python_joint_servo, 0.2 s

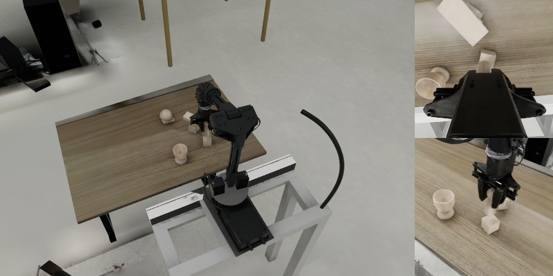R joints -9 -7 35 1 64 -1, 234 -36 91, -1 0 -100, -15 -99 0, 19. Camera -469 300 969, 57 -28 -77, -44 -90 0
arm.servo_j([-0.158, -0.127, 0.603, 0.019, 1.110, -0.023])
arm.gripper.move(0.019)

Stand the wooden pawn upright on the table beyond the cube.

arm.servo_j([-0.156, -0.128, 0.594, 0.020, 1.113, -0.031])
arm.gripper.move(0.000)
